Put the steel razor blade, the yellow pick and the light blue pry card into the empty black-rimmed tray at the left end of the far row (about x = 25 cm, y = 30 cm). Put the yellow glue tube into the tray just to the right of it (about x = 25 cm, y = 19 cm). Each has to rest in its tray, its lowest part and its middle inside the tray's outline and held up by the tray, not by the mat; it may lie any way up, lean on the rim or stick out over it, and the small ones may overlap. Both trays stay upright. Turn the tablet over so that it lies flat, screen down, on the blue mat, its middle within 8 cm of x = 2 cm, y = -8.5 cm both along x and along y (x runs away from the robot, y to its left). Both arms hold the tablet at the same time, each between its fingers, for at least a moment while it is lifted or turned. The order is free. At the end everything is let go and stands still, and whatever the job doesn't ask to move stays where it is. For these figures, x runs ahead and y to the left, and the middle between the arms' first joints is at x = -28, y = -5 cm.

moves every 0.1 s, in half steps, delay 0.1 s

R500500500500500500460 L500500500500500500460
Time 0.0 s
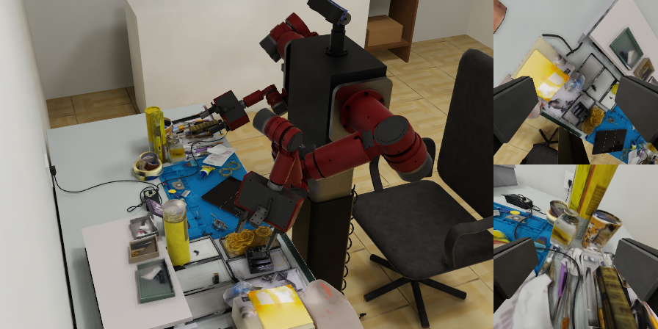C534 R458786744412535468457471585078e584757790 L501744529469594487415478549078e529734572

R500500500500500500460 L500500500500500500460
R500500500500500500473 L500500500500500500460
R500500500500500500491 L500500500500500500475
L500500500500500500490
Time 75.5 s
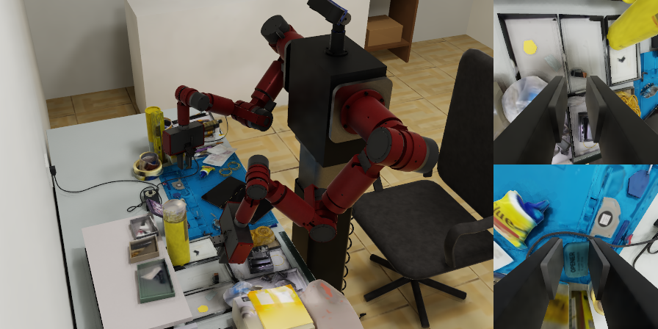C534 R441802694496599489428490431025e495764729 L480788559467593512479480596018e550766567

R501494462490454509500e501502504
R504496459490452509500e501502504
R505496457490450511500e500502506
R507494456489446513500e500502506
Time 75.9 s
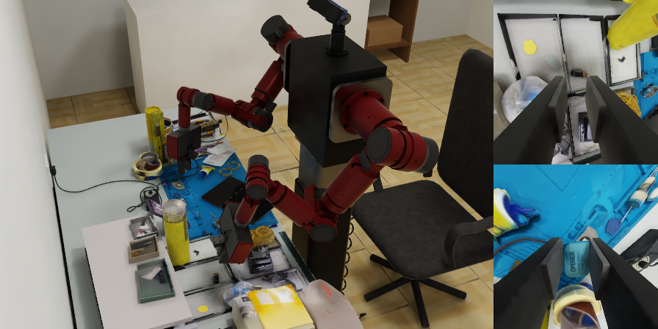C534 R442801685495598481455480413025e495764730 L480788559467593512479480596018e550766567

R510492455489444513500e500502506
R513492452488444515500e499502504
R515492452488444517500e501502504
R521492452488444517500e500502506
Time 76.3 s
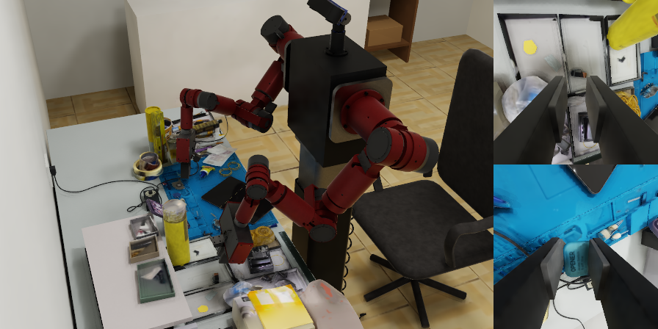C534 R444799674495595469500469405024e495765731 L480788559467593512479480596018e550766567

R524490451488442517500e498500506
R526490452487442519500e499500504
R528490453487444519500e501502504
R531490454487446519500e499500504
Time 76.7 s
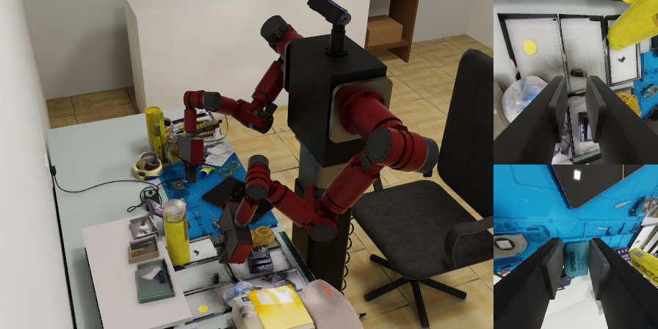C534 R450796662500590456551463422024e495765732 L480788559467593512479480596018e550766567

R533490456486446521500e500502506
R534490457486446522500e500502506
R536490460486450521500e501502504
R539490463484452520500e501502504
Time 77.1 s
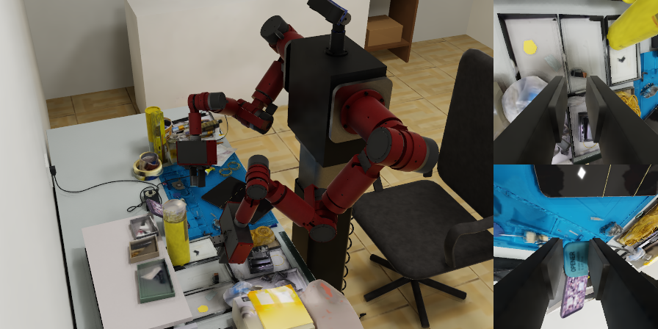C534 R457794653505585448580466451024e495765733 L480788559467593512479480596018e550766567

R538488465484454520500e500502506
R539490469487456519500e501502504
R538490471484458520500e501502504
R537490473485462518500e502502505
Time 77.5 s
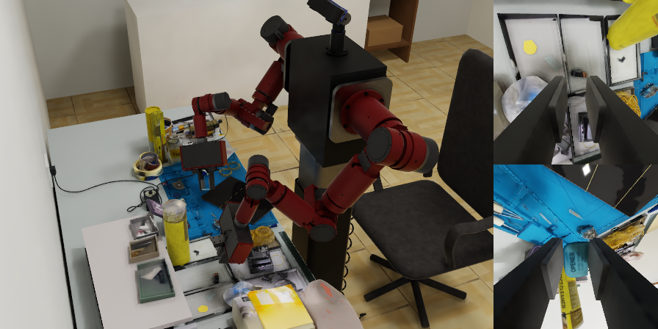C534 R466791645512580441596476487024e495766734 L480788559467593512479480596018e550766567

R536494477488466517500e501502503
R533492478486468516500e501502504
R530492481487472512500e499500504
R526494486490476511500e499500502
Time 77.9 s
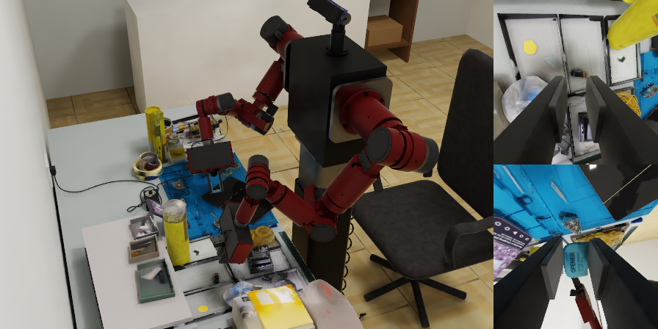C534 R474789639519574436598488515024e495766735 L480788559467593512479480596018e550766567

R524496487490478511500e501500503
R521496488492482510500e499500502
R515496493495486507500e500500500
R510496495496490505500e502500501
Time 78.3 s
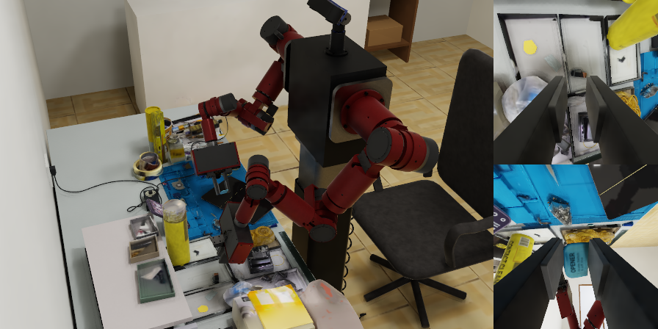C534 R479788637523572434595497531024e495766735 L480788559467593512479480596018e550766567

R506498496497496503500e501502503
Re501502503
hold
hold
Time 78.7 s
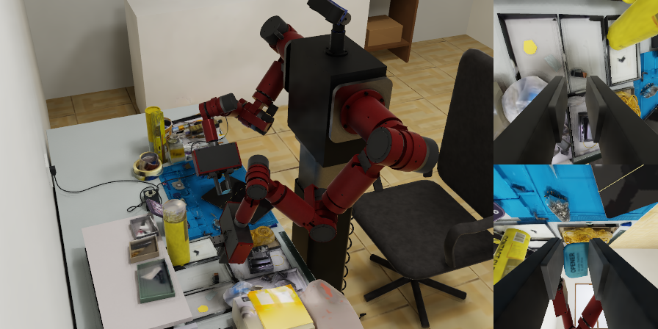C534 R480788636524571434594500534024e495766735 L480788559467593512479480596018e550766568

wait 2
L500502519504502499500e500502506
L494504570517502500500e503504522
L491502631534500499500e505506544
L496496677546502497500e508506560
L505482699551504495500e510504567
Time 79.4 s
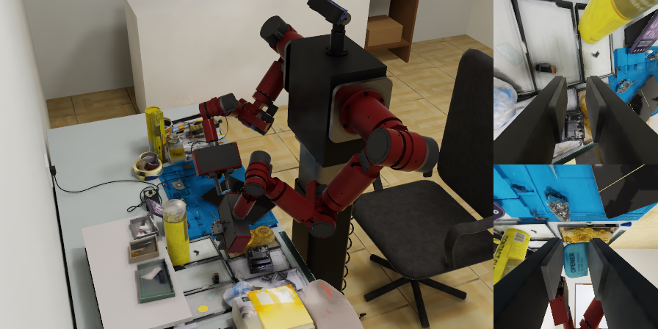C534 R480788636524571434594500534024e495766735 L478788585468588534479458589018e551767576

L516466699552504491500e510500567
L523454678549504488500e507496562
L525456638538504488500e508496550
L517470583522502493500e506498532
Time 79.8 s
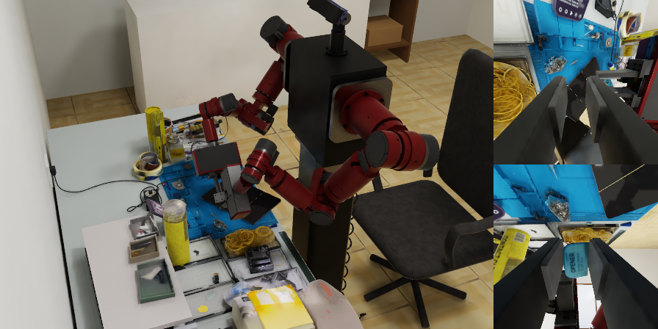C534 R480788636524571434594500534024e495766735 L482780619474575561477434571018e553767587

L506488530508500496500e502500511
L501498504
hold
hold
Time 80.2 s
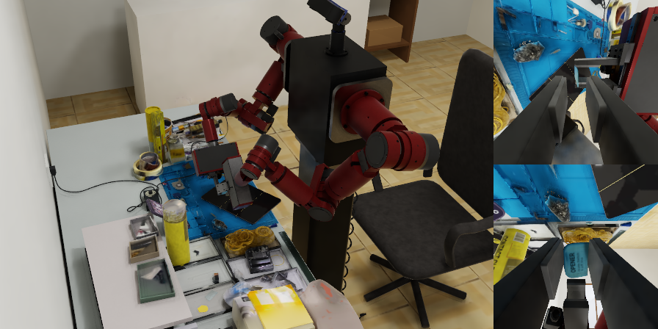C534 R480788636524571434594500534024e495766735 L483777626476571566476430567018e553767590

hold
L495514513e507504505
L484542539e516508510
L486548544e517510512
L499526521e510506508
L501506503
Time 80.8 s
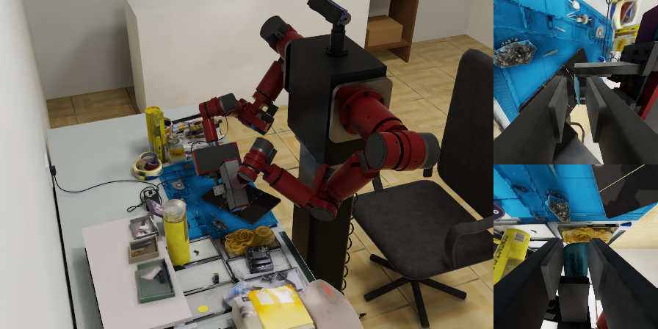C534 R480788636524571434594500534024e495766735 L481784633476571566476430567018e555768592

hold
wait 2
L500500500501500503495
L500500500502500501495
L502500501500500500494
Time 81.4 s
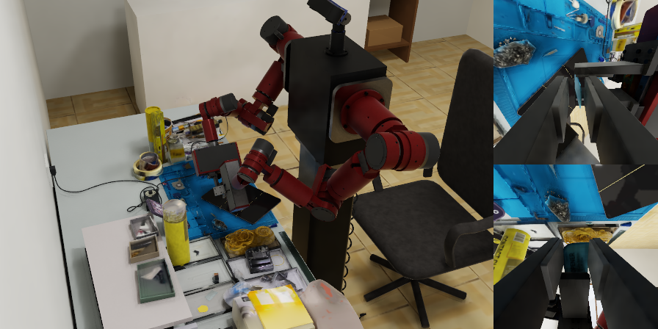C534 R480788636524571434594500534024e495766735 L481785633476571567476429566014e556768592

L500498500500500500495
L500500500500500500495
L498500499500500500495
L500502500500500500495
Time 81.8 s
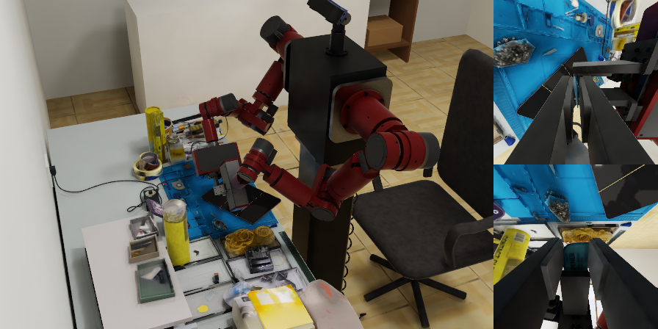C534 R480788636524571434594500534024e495766735 L481784633476571567476429566003e556768592

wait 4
L501500498500500500507
hold
hold
hold
R500500500500500500534
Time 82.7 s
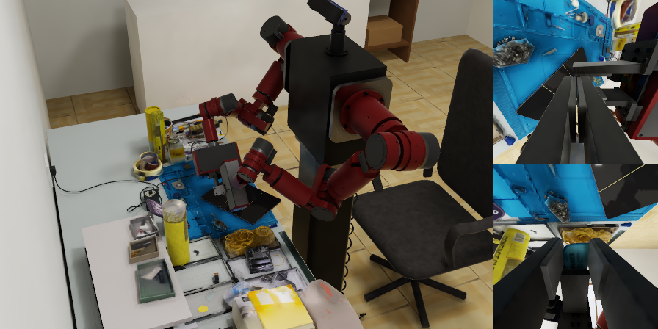C534 R480788636524571434594500534025e495766735 L481784633476571567476429567001e555768592

R500500500500500500534
R500500500500500500518
hold
hold
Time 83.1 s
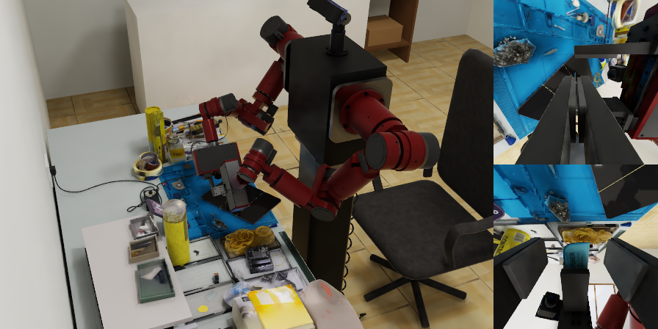C534 R480788636524571434594500534058e495766735 L481785633476571567476429567001e555768591

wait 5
L494510470492500504500e497502490
L483530388469500510500e492504463
L477538292446498515500e484502433
L483524233435496515500e480498412
L499498224435496509500e481490406
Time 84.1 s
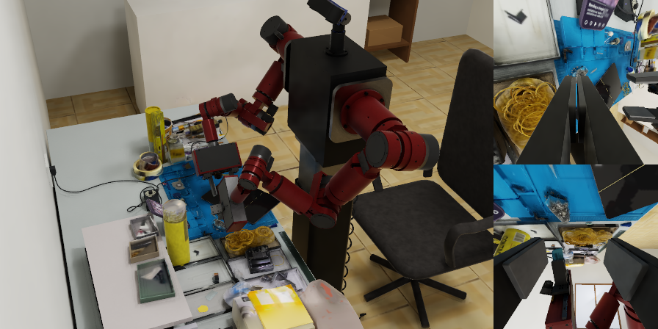C534 R480788636524571434594500534058e495766735 L478791593469587538482456588001e553768580

L513476262447494505500e480484419
L513474350467494503500e489488447
L505488444487496500500e495494479
L499498491
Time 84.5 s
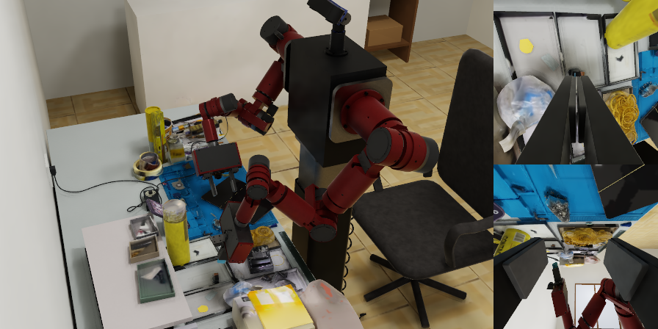C534 R480788636524571434594500534058e495766735 L480788560466593513480479596001e551766568

hold
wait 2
L494498498497500501500e498498493
L477498492492500504500e498496476
L459502485483502505500e497492456
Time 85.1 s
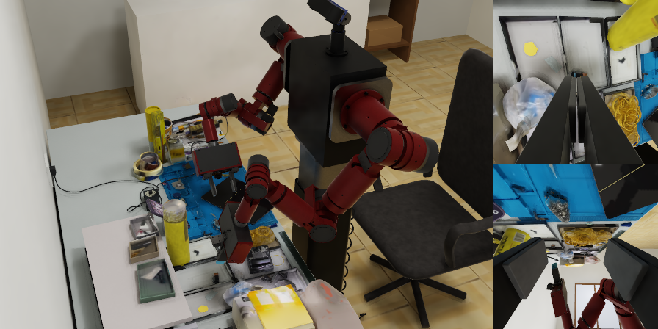C534 R480788636524571434594500534058e495766735 L477787558465593510480482596001e550765564

L447506481476502506500e494486439
L445516476473500505500e496482428
L449530469471500504500e497476420
L460542462471502503500e501472420
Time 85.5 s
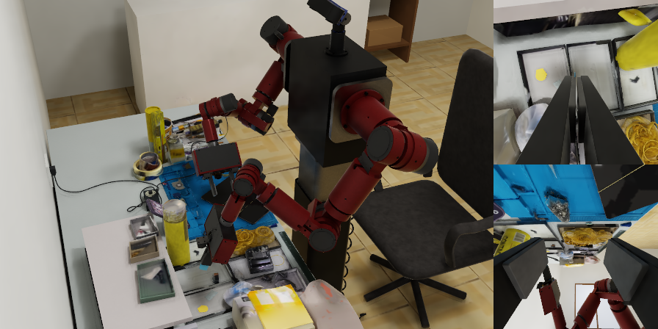C534 R480788636524571434594500534058e495766735 L466790555461592495480497598001e549762553

L476556453472500501500e504468423
L490560445475498499500e506468430
L501558443480498497500e506470443
L505544451486496497500e507476458
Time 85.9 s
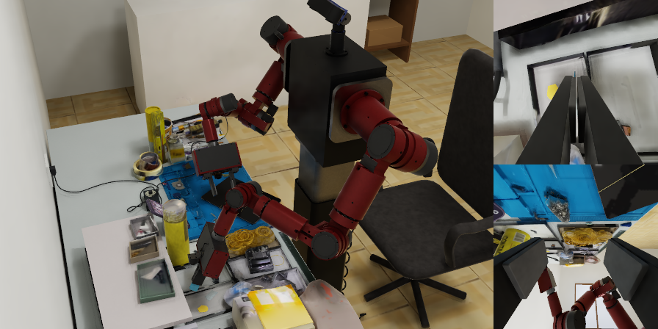C534 R480788636524571434594500534058e495766735 L461804545460589477480516597001e550756537

L506526466490498499500e504486476
L503510486e501494490
L501502496
hold
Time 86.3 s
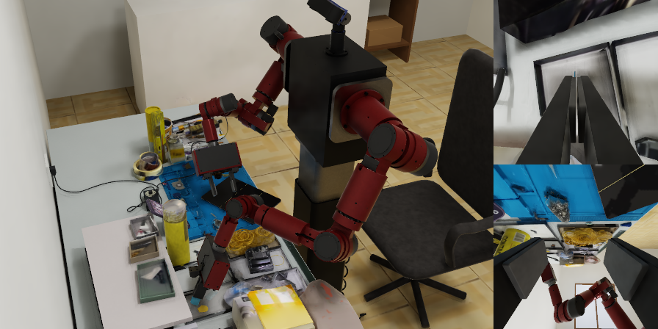C534 R480788636524571434594500534058e495766735 L462807541461588473479520596001e551754533

hold
hold
L500500500500500500517
L500500500500500500517
L500500500500500500505
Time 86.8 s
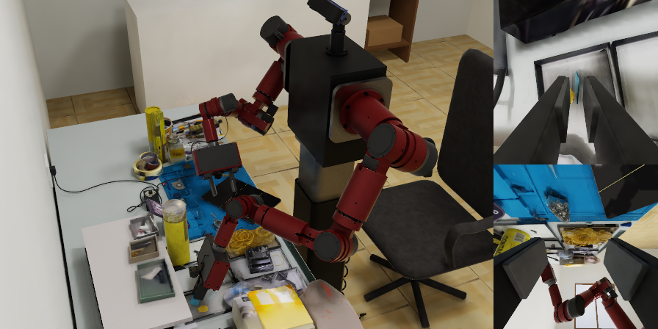C534 R480788636524571434594500534058e495766735 L462807541461588473479520596015e551753533

hold
hold
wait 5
L498494506503500499500e499502504
L496478522506500500500e496510518
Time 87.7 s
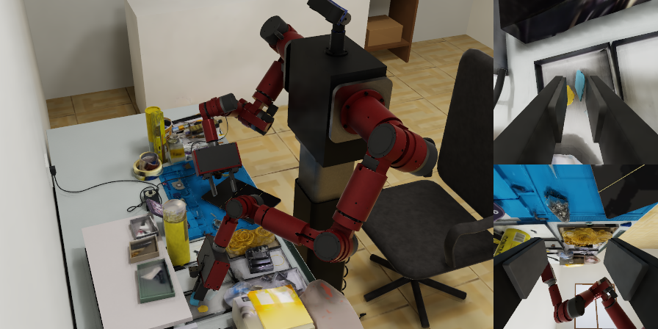C534 R480788636524571434594500534058e495766735 L462807541461588473479520596018e551754534

L494458540512502502500e496520535
L499446551518504502500e496530552
L509440552523504502500e496534564
L522444550525502501500e497534573
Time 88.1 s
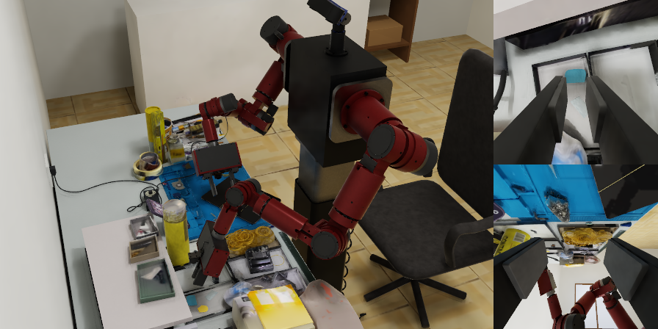C534 R480788636524571434594500534058e495766735 L462797548461590482481511598018e550758542

L536454543529500497500e499530580
L547468534531498496500e500526583
L553480530529498496500e504522578
L554492526525500494500e504514567
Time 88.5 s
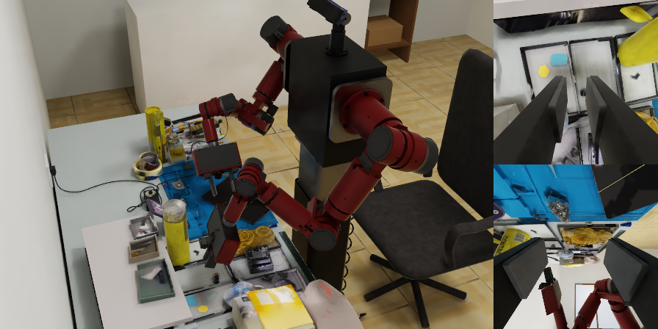C534 R480788636524571434594500534058e495766735 L472788555463593501480491598018e550764558

L546498521521500495500e503508552
L527502514514500497500e501504532
L508502507e500502513
hold
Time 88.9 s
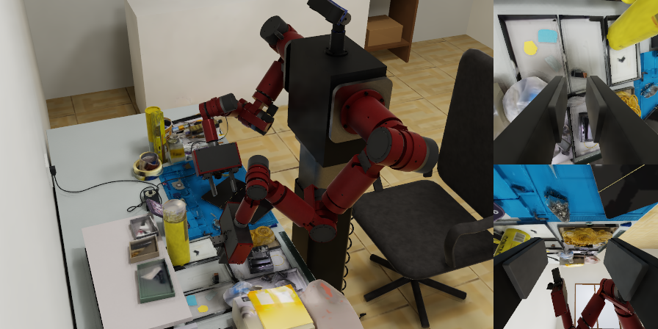C534 R480788636524571434594500534058e495766735 L480788559467593513480480596018e550766567

hold
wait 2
R495504507502500501500e502500501
R480514525511506504500e504502499
R464524547521512506500e508504496
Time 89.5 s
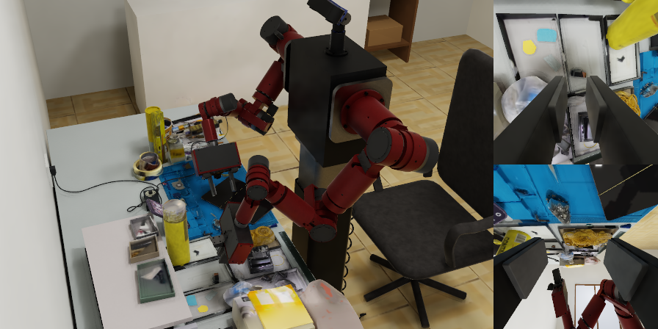C534 R478790639521574436595500532058e496766735 L480788559467593513480479596018e550766568

R452530568530518506500e510506495
R444534590536526506500e514508497
R441532611540534506500e517508495
R447528623542538502500e517508493
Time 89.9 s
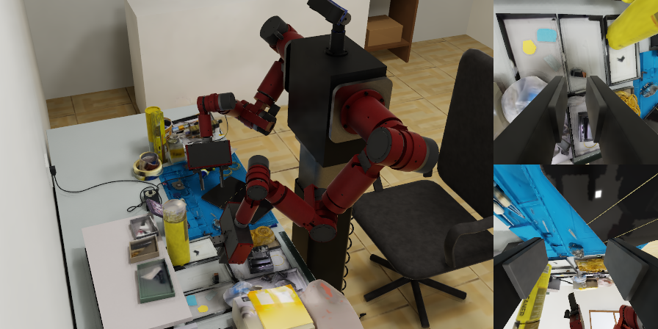C534 R467796656508588454599499515058e498767734 L480788559467593513480479596018e550766568

R459522632542542500500e517508493
R474514633541544498500e517506493
R488506623538540495500e515506493
R499502604532536494500e513504494
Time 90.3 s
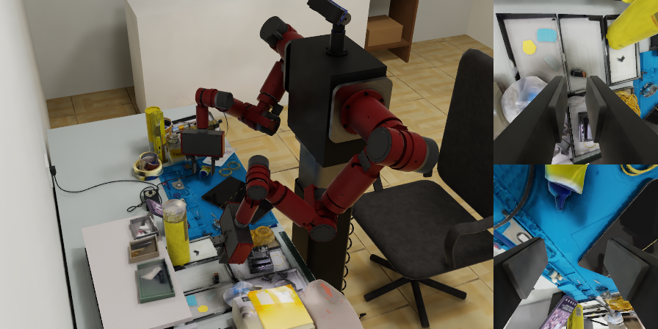C534 R459801686499599485598499482058e501769733 L480788559467593513480479596018e550766568

R507498577523528495500e512504496
R508498543511516498500e507504498
R504500512503506499500e504502501
hold
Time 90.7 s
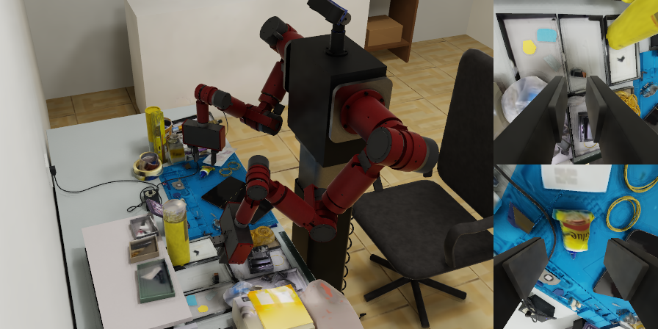C534 R460800700500600500594500465058e503770732 L480788559467593513480479596018e550766568

hold
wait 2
R501528498e512510508
R507580498500498500500e531524526
R514588503502496501500e536528530
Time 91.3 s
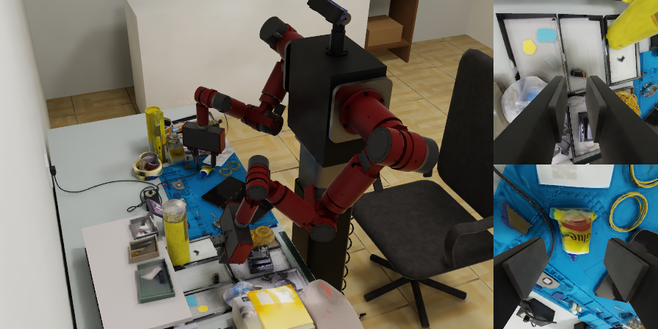C534 R460805700500600499594500465058e504771733 L480788559467593513480479596018e550766568

R513544507e521514514
R505510504
hold
hold
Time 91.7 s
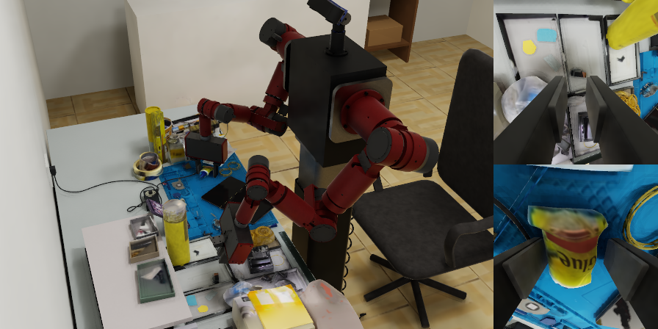C534 R461814700500600500594500466058e509774736 L480788559467593513480479596018e550766568

hold
R500500500500500500495 L500500500500500500538
R500500500500500500495 L500500500500500500538
R500500500500500500491 L500500500500500500520
R500500500500500500491
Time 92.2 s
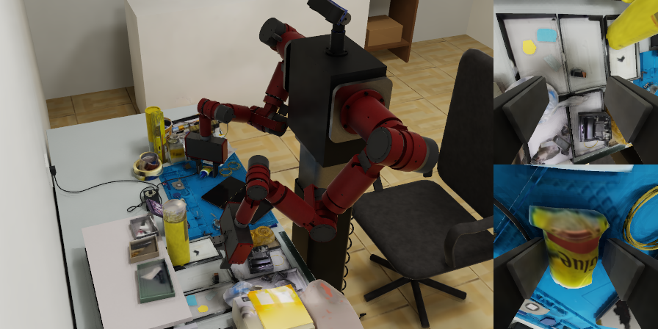C534 R461814700500600500594500466052e509774736 L480788559467593513480479596056e550766568

R500500500500500500491
R500500500500500500491
R500500500500500500491
R500500500500500500495
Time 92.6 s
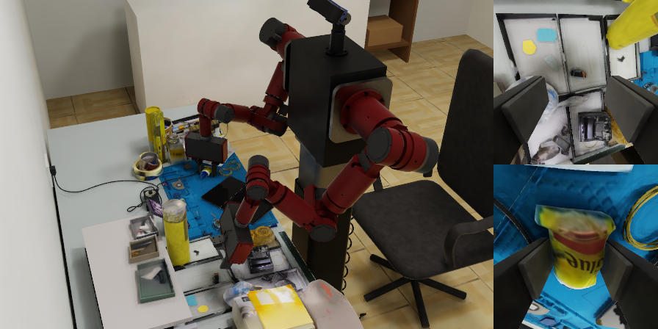C534 R461814700500600500594500466044e509774736 L480788559467593513480479596056e550766568

R500500500500500500495
R500500500500500500495
R500500500500500500506
hold
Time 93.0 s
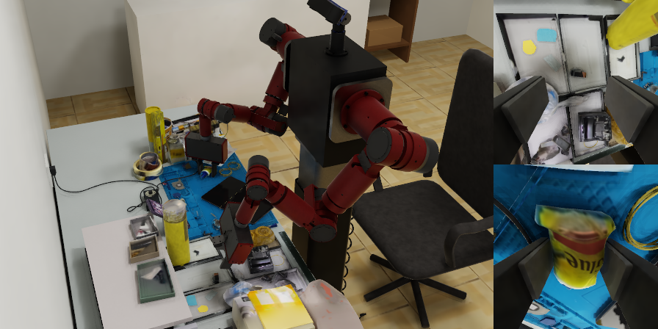C534 R461814700500600500594500466044e508774736 L480788559467593513480479596056e550766568

hold
R500480500
R500460500
R497444497
R497434497
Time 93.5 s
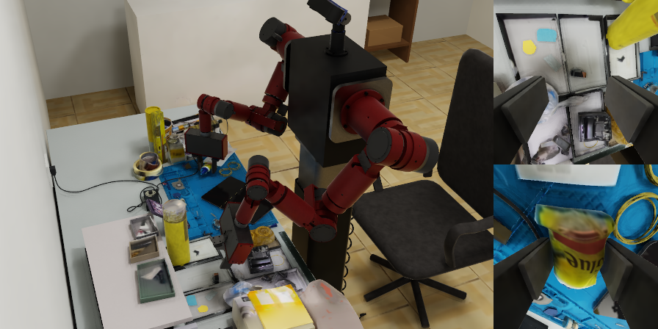C534 R461808701500600501594500466044e507773735 L480788559467593513480479596056e550766568

R497460497
R497490497
hold
hold
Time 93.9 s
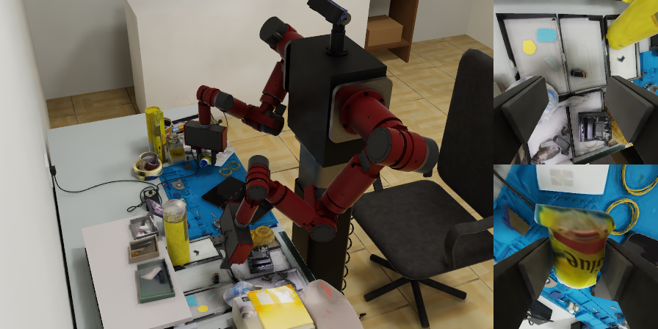C534 R461801700500600500594500466044e504770732 L480788559467593513480479596056e550766568

R500500487496496499500e498498499
R498502457487484500500e496498501
R499502421476472502500e494496500
R505500391465462502500e492496499
R517494368459456502500e489494500
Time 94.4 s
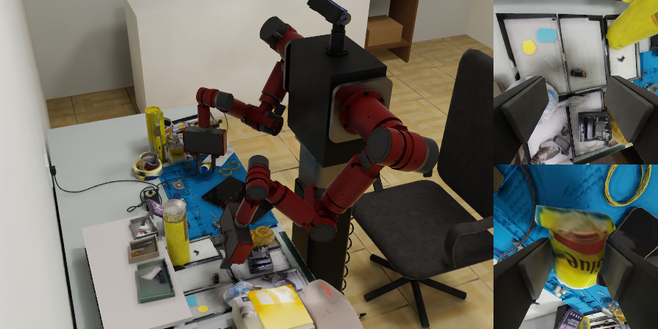C534 R461802683501598481599497487044e503770732 L480788559467593513480479596056e550766568

R534482359455456501500e487492500
R546472359454458498500e488492498
R555464369453462496500e488492498
R555458388457470495500e489494500
